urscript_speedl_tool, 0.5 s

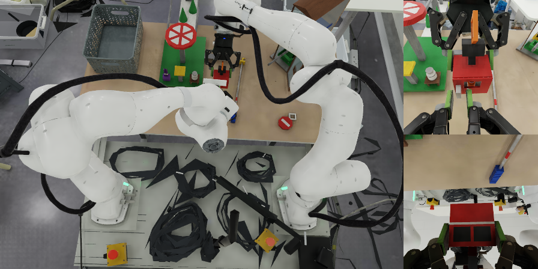R 93 1015 656, -5 67 -74, 100 0 -7, 63. L 68 1019 597, 6 48 88, 100 -1 -6, 20. Camera 1178, 1 93 37, 100 -1 0

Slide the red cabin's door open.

speedl(in_tool([0.000, 0.001, 0.000, 0.00, 0.00, 0.00]), a=5) # right
rq_move(185) # right
speedl(in_tool([0.000, 0.080, 0.007, 0.00, 0.00, 0.00]), a=5) # left
rq_move(192) # left
